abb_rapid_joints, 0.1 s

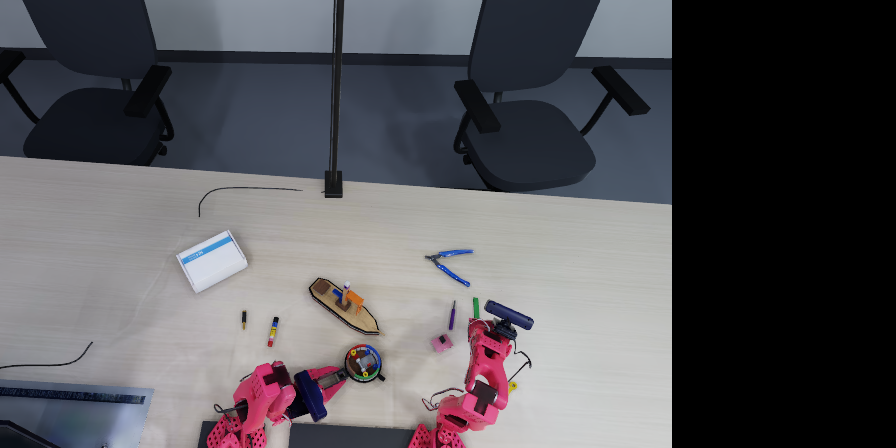R joints 25 -6 40 22 113, 223 -295 41, 50 -25 -83, -15 -97 20, 15. L joints 61 25 80 -80 92, 110 6 18, 45 -78 -43, -87 -50 0, 19. Camera -105 24 878, 57 0 -82, 4 -100 3
T_ROB_R: MoveAbsJ [25.3,-6.3,40.1,21.6,112.6], vmax, fine, tool0;
T_ROB_R: g_MoveTo 15.2;
T_ROB_L: MoveAbsJ [61.3,25.1,80.0,-79.9,92.5], vmax, fine, tool0;
T_ROB_L: g_MoveTo 19.3;

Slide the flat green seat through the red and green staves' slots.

T_ROB_R: MoveAbsJ [25.7,-6.4,39.9,21.7,112.9], vmax, fine, tool0;
T_ROB_R: g_MoveTo 14.1;
T_ROB_L: g_MoveTo 0.0;
